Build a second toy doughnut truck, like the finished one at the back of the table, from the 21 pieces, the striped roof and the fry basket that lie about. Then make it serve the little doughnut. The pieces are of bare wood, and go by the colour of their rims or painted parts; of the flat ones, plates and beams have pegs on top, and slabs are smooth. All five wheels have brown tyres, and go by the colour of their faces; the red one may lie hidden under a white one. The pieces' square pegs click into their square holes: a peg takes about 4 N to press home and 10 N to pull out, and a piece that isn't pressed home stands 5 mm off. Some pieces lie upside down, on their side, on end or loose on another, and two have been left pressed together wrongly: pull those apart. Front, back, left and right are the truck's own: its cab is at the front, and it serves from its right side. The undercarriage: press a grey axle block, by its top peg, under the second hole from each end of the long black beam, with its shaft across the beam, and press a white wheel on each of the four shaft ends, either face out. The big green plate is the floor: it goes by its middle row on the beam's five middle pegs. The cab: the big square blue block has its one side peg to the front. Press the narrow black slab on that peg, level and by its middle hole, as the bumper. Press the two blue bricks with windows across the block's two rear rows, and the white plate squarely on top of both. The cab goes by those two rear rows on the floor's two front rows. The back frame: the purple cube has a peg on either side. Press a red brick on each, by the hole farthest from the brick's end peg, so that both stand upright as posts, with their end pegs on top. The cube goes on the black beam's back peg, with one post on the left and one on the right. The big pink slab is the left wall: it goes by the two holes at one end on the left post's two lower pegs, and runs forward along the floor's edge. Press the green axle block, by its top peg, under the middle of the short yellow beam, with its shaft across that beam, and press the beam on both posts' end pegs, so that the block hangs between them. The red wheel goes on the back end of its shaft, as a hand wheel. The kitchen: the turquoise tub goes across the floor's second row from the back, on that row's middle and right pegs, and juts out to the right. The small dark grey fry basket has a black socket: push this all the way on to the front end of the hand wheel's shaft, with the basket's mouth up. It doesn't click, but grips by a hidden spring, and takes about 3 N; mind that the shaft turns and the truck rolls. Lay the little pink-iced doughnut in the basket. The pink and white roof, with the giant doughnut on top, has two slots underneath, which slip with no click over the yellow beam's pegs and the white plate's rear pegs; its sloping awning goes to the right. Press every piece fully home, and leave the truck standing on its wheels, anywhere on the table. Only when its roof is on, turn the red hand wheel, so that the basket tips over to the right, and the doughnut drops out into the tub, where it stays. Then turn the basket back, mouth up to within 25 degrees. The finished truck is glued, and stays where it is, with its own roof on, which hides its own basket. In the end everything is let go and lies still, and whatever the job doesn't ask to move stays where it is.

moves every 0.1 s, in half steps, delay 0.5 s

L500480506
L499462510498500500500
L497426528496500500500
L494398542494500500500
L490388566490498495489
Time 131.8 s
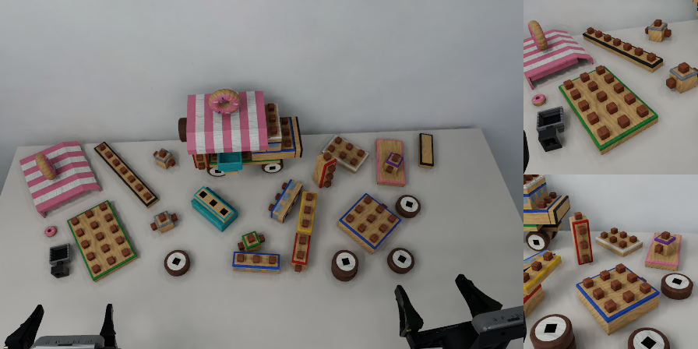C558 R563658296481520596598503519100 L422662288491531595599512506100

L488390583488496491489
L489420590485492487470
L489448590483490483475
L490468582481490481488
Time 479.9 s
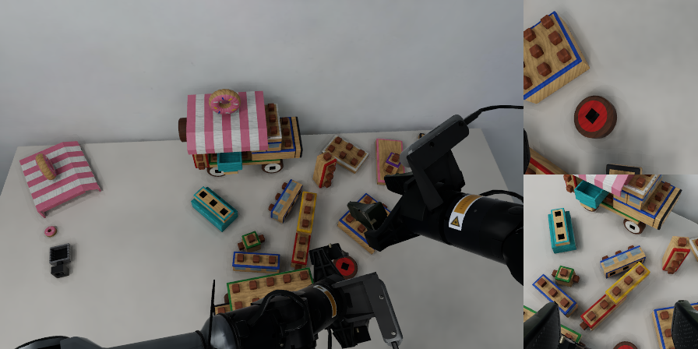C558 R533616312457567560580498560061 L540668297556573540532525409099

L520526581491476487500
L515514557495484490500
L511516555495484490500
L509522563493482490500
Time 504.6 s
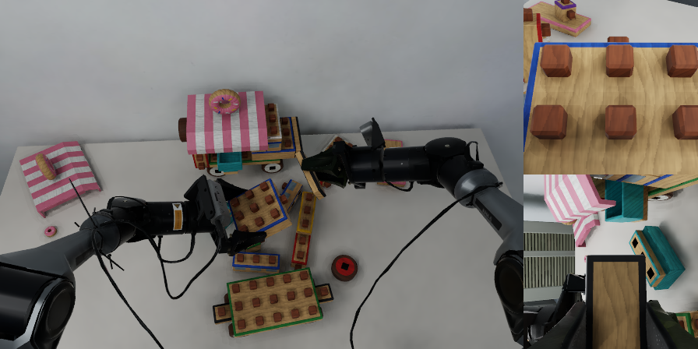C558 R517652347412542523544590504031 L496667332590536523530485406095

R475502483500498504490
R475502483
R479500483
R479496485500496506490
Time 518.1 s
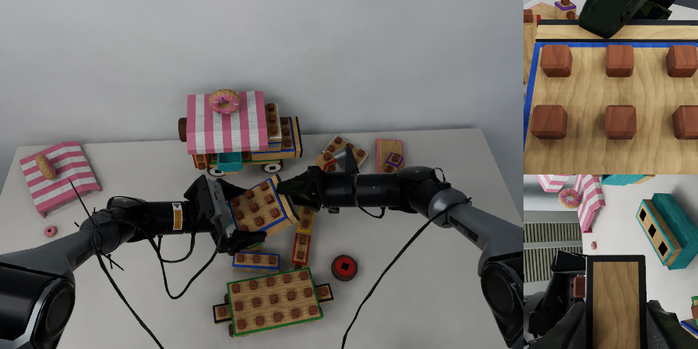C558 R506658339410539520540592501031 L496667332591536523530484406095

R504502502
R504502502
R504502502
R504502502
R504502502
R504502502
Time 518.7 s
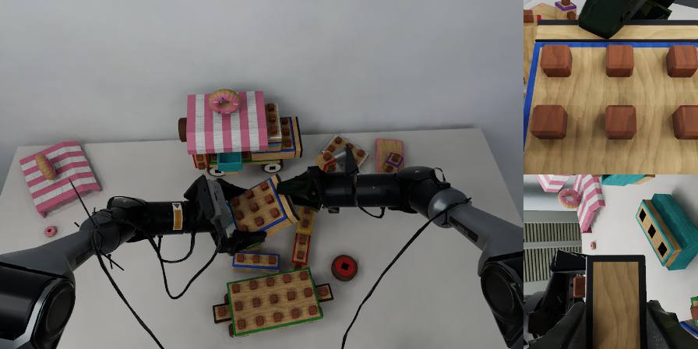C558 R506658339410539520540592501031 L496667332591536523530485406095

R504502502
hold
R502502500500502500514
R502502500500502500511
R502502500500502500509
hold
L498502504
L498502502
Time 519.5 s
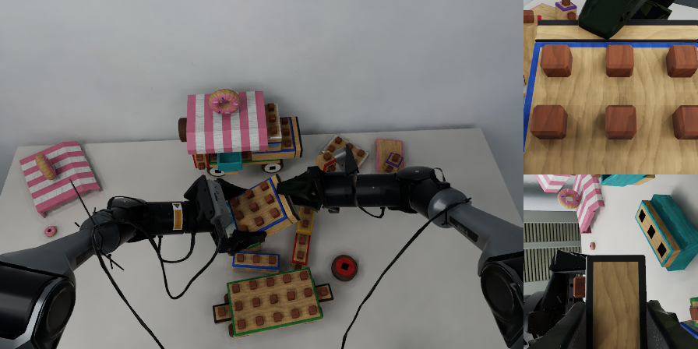C558 R506658340410539521540591501032 L496667332591536523530485406095

L498502502
L498502502
L498502502
L498502502
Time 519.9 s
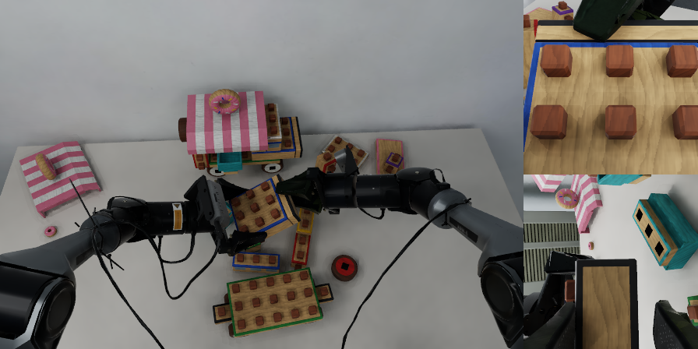C558 R506659339411540521541591501041 L496666331591535522528486405095

R508494502 L500502502
R514490501
R524488499
R532486494
R533486488
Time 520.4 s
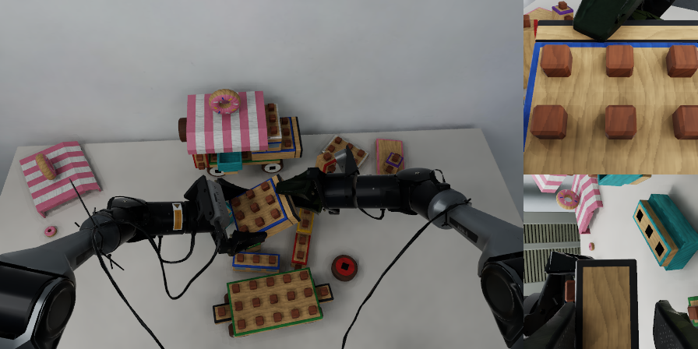C558 R506659339411539521541591501041 L496666331591535522528486405095

R529486484498494502500
R521488485498494502500
R515490487496494502500
R511478483502494498500
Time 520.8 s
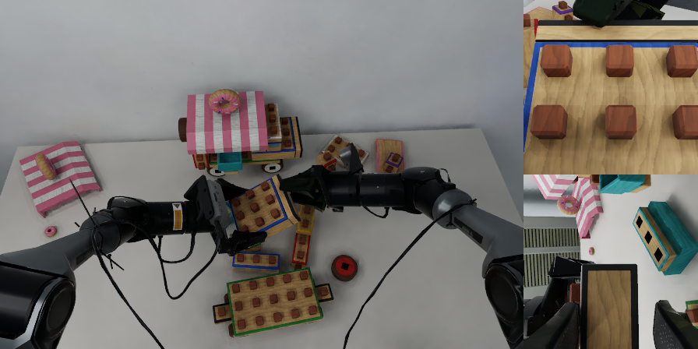C558 R510657341411540524541591501041 L496666331591535522529485405095

R511466477508492496500
R518444467516490493500
R522432459523490489500
R520444465517490491500
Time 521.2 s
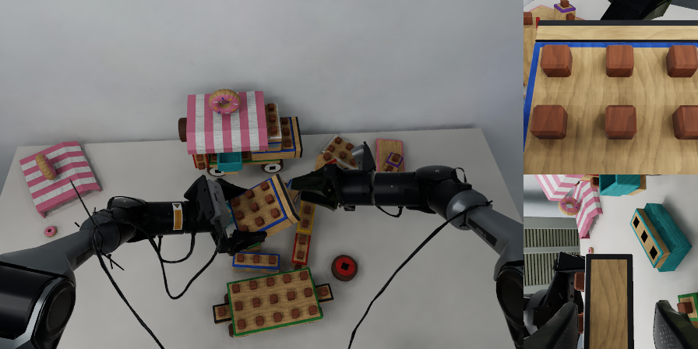C558 R514656340411540523541591502041 L496667332591535523529485406095

R522446461519492487500
R526444457521492485500
R524450463519494487500
R526450459521494485500
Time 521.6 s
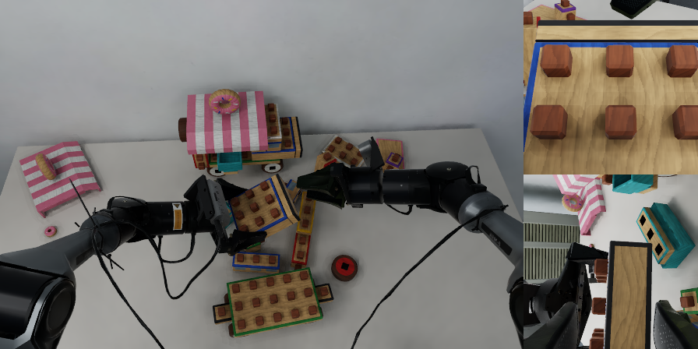C558 R516648337412541525545589512041 L496667332591535523529485406095

R531448454523496481500
R526460461517496485500
R528460457519498483500 L499488516508498502490
R533458454521500481500 L500478530514494503490
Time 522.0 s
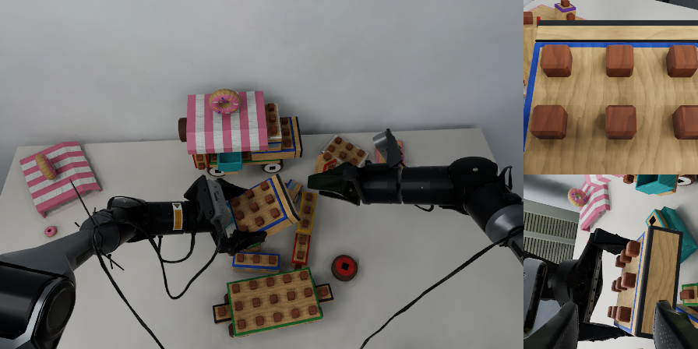C558 R520638331415544528551582525041 L496667332591535523529485406095

R526468463517500485500 L503478528514494503490
R524474465513500485500 L504460538522492503490
R524480467511502485500 L507442548528490501490
R524478467513502485500 L509432555532490502490
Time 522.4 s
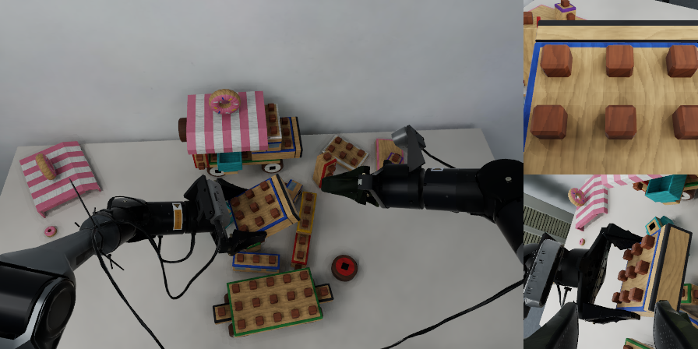C558 R524630325418547533557574536041 L496667332591535523530486406095

R522480471511502487500 L507422556532488502490
R519486475509502488500 L507418552532486502490
R517488477507502490500 L507414552532486502490
R513492485504502492500 L506436536524490501490
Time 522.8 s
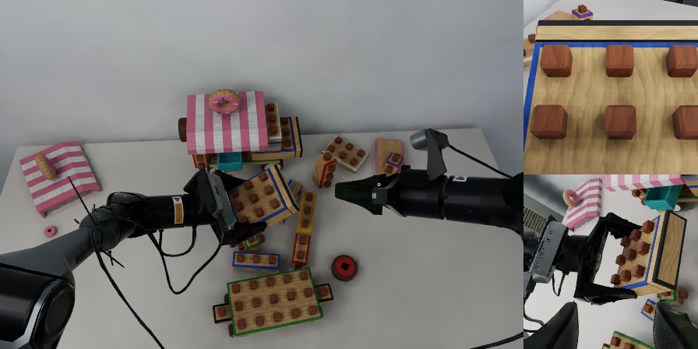C558 R528624319423549540563563544041 L496663338589535530534494406095

R511496487 L504432534524490501490
R509498488500502496500 L502426534526488501490
R511496489500502494500 L502410538530486502490
R509500490 L502426530524490499490
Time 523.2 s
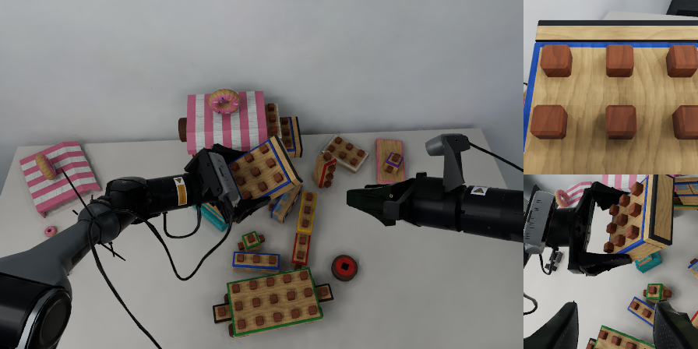C558 R531620315426551545568555549041 L496652347585531542541509409095

R506502494 L502422530522488497490
R504502498 L502418532524486497490
L502408536526484497490
L503422526522488497490
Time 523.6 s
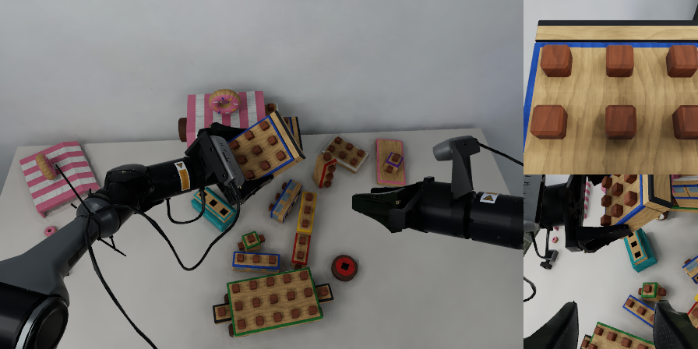C558 R532619313428551546569552550041 L497642353582526550546521414095

L504422530522484495490
L508420536522482495490
L510410545524476493490
L506434534516484495490
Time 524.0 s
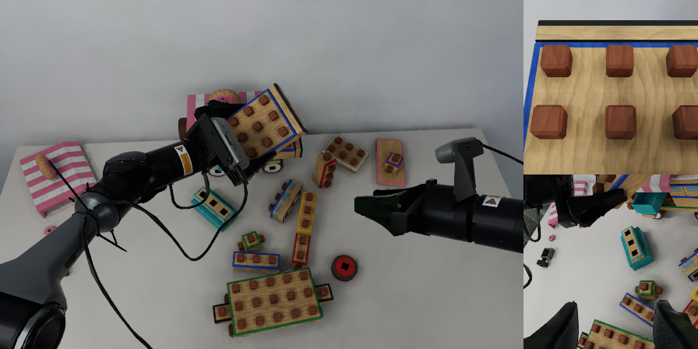C558 R532619312428552546570551550041 L497631358579519558552529420095

L518448539513482491490
L531458548509478488490
L541456554509474488490
L558468547503478486490
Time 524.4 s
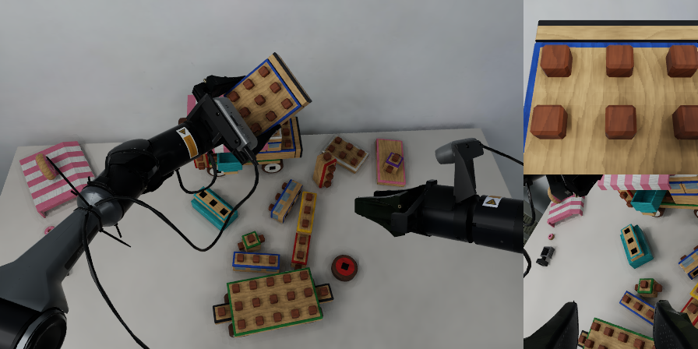C558 R533620312429553546570552549041 L498617364573508568561537430095

L570480538497482486490
L571490528495488488490
L539526526484484501490
L507552526475480513490
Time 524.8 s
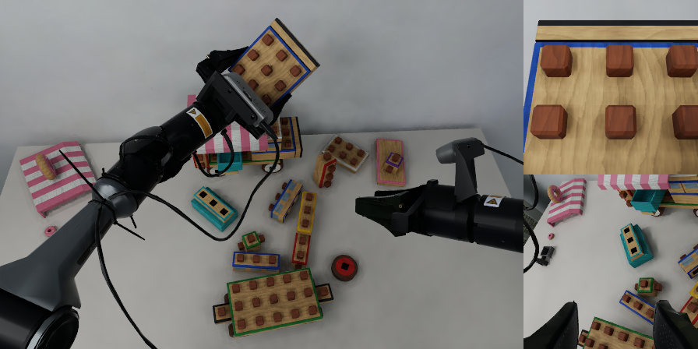C558 R533619312429553546570552549041 L502611371566501576570537439095

L481572525469476520490
L469580520467476522490
L477552513477484515490
L510548499479492513490
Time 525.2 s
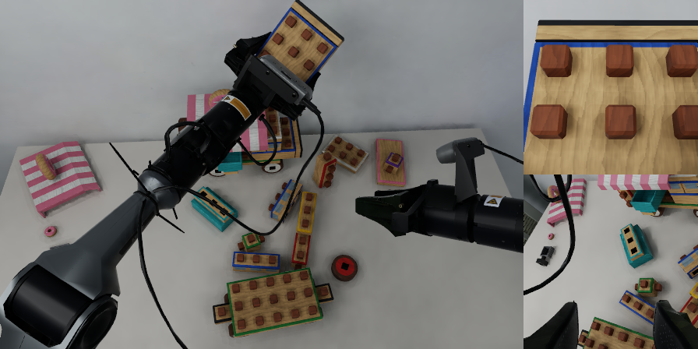C558 R533619312429553546570552549041 L512612376557503582578529444095

L535548488477498513490
L563540475480506507490
L580530468484512503490
L588520467488516497490
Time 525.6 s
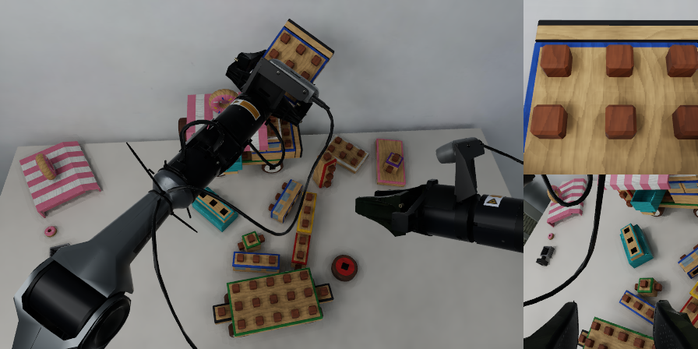C558 R533619312429553546570552549041 L507625379544525586582527450095

L563504477494514498490
L561506475494514498490
L564510471492516500490
L572516466490516499490
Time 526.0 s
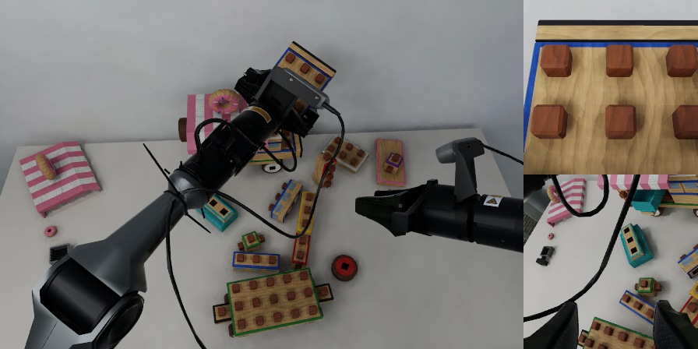C558 R533619312429553546570552549041 L514633376544537582581524446095

L560512471494514500490
L558518467494514502490
L558524465492516502490
L562530461490518501490
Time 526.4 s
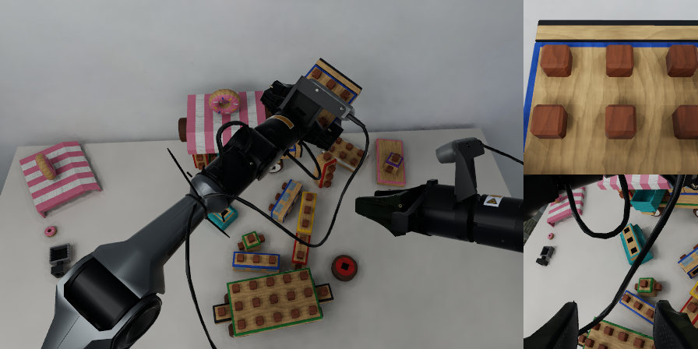C558 R533619312429553546570552549041 L526637371552542575576517438095

L550522469494514502490
L548528467494514504490
L548536467494514504490
L554542463492516504490
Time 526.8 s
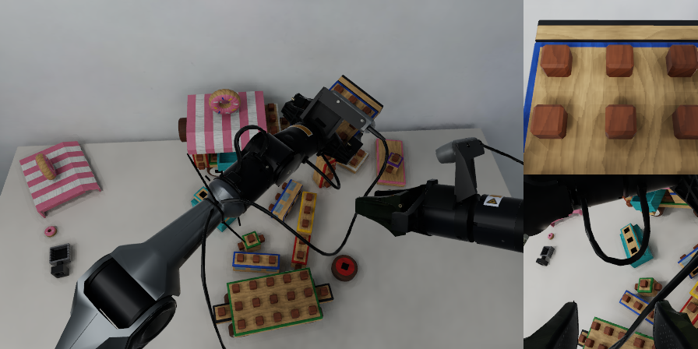C558 R533619312429553546570552549041 L534641366556547568572513432095

L544532470494514502490
L538540472496512504490
L533548474496510504490
L535558474494510506490
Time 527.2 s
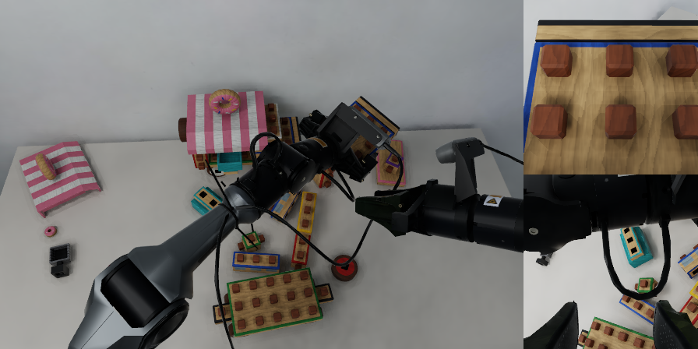C558 R533619312429553546570552549041 L542649359561553559566508425095

L529548480496508504490
L527558477496508506490
L525562475496508506490
L525570473496508506490
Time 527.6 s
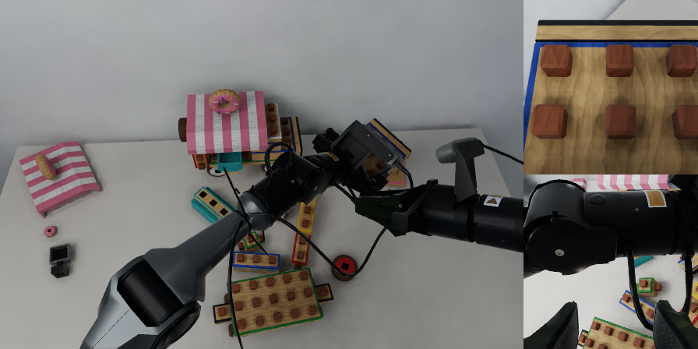C558 R533619312429553546570552549041 L547656354563557553562505422095

L521556481498508504490
L521556479498506504490
L521560477498506504490
L523566475498506504490
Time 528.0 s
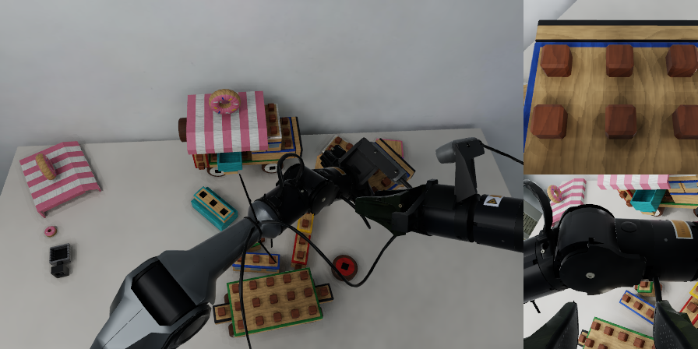C558 R533619312429553546570552549041 L551666350563562547559502419095

L519550481498506502490
L517548485500506502490
L515542489
L513540491502504500490
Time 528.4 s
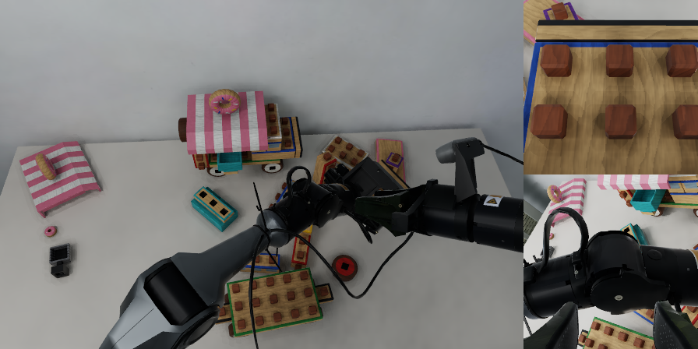C558 R533619312429553546570552549041 L554679345562567541556499417095

L510528493
L508524496
L508520498
L508520500506502500490
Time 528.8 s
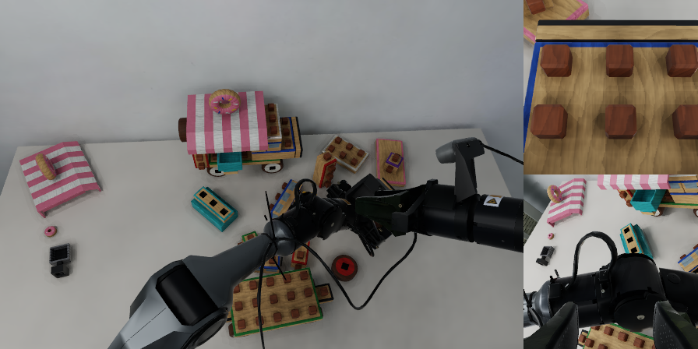C558 R533619312429553546570552549041 L555687342561569538555497416095

L508520500506502500490
L506520500
L506518502506502500490
L506512502
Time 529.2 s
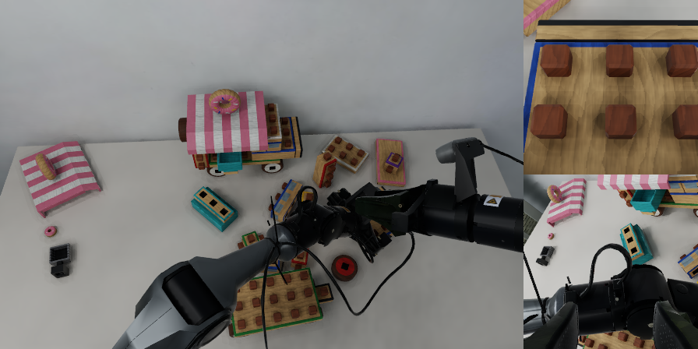C558 R533619312429553546570552549041 L556692340561570536554496416095

L506510502
L506508502
L506506500
L504506500
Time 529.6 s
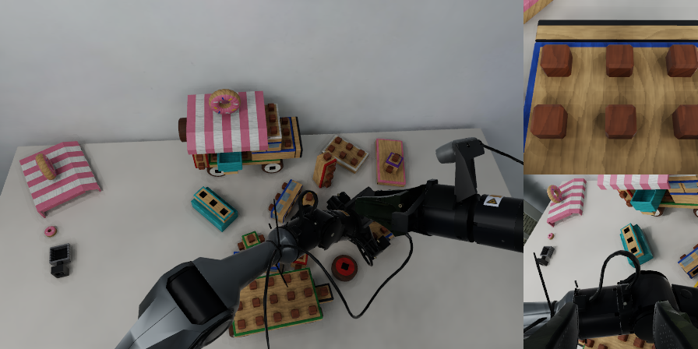C558 R533619312429553546570552549041 L556696340561570536554497416095

L504506500
L504506500
L504506498
L504506498
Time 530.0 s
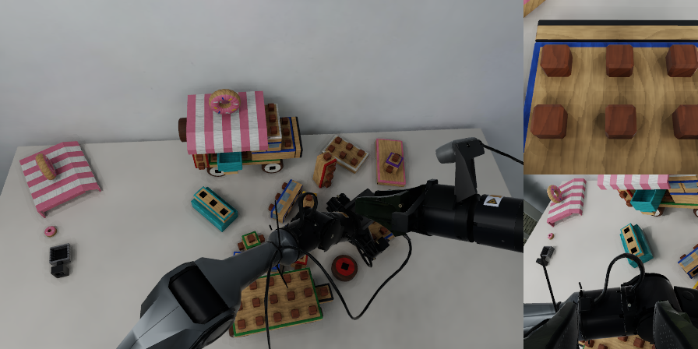C558 R533619312429553546570552549041 L556697341561570537554497416095

L504506498
L504504500
L502506500
L502504498
L502504498
L502504498
L502504500
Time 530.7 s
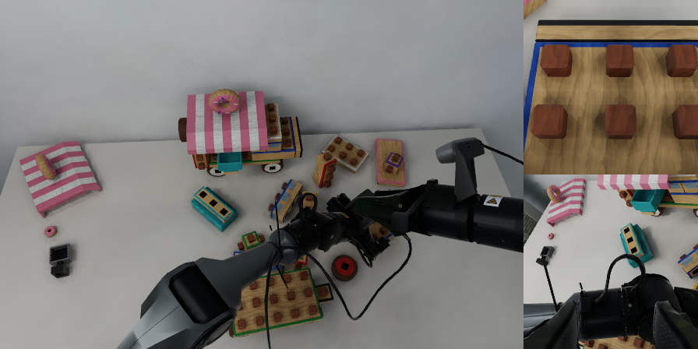C558 R533619312429553546570552549041 L557697341562569537554497416095

L502504500
L502504498
L502504500
L502504500
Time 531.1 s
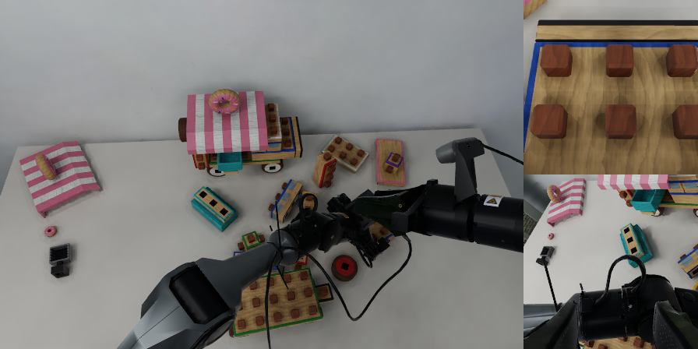C558 R533619312429553546570552549041 L557697341562569537554498416095

L502504498
L502504500
L502504500
L502504498
L502504498
L502504500
L502504500
L502504500
L502504500
L502504500
L502504498
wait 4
L500504500500500500514
L498504500500500502505
hold
L498504498
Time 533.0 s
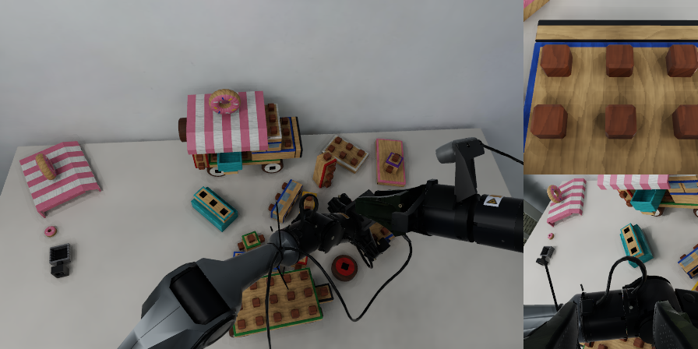C558 R533619312429553546570552549041 L557697341562569538553498416095

L498504498
L498504500
L498504500
L496504500
